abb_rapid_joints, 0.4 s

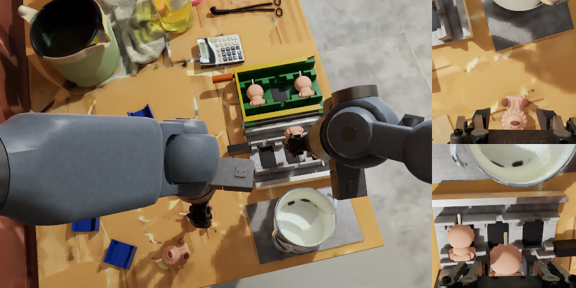R joints -120 -46 83 117 -21 22 -46, 448 -107 86, 29 16 -94, -19 98 11, 36. L joints 95 82 -60 -120 -98 29 24, 322 71 77, -1 -1 -100, -100 4 1, 55. Camera 158 -8 868, 35 8 -93, 3 -100 -7
T_ROB_R: MoveAbsJ [-120.2,-46.4,82.6,117.2,-21.5,22.5,-46.4], vmax, fine, tool0;
T_ROB_R: g_MoveTo 36.0;
T_ROB_L: MoveAbsJ [95.3,82.3,-60.1,-120.5,-97.6,28.6,23.9], vmax, fine, tool0;
T_ROB_L: g_MoveTo 55.5;

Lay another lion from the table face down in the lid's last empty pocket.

T_ROB_R: MoveAbsJ [-121.0,-51.5,82.4,115.0,-18.7,21.8,-50.1], vmax, fine, tool0;
T_ROB_R: g_MoveTo 0.0;
T_ROB_L: MoveAbsJ [96.2,82.0,-60.6,-121.3,-97.2,29.4,22.4], vmax, fine, tool0;
T_ROB_L: g_MoveTo 57.1;
